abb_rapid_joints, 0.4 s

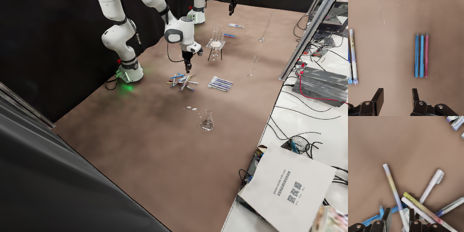R joints 4 4 24 -152 -6 156 -14, 375 -327 85, 0 -2 -100, 71 -70 2, 27. L joints -3 -20 -9 -158 -3 138 -10, 370 458 181, 0 0 -100, 2 -100 0, 43. Camera 886 -1148 840, -38 45 -81, 82 56 -8
T_ROB_R: MoveAbsJ [3.6,3.8,23.8,-151.8,-5.7,156.1,-14.1], vmax, fine, tool0;
T_ROB_R: g_MoveTo 27.3;
T_ROB_L: MoveAbsJ [-3.4,-20.0,-8.8,-158.0,-3.5,138.4,-9.7], vmax, fine, tool0;
T_ROB_L: g_MoveTo 43.4;

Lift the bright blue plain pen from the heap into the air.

T_ROB_R: MoveAbsJ [5.4,0.6,24.5,-164.7,1.7,166.5,-28.2], vmax, fine, tool0;
T_ROB_R: g_MoveTo 27.6;
T_ROB_L: g_MoveTo 43.6;
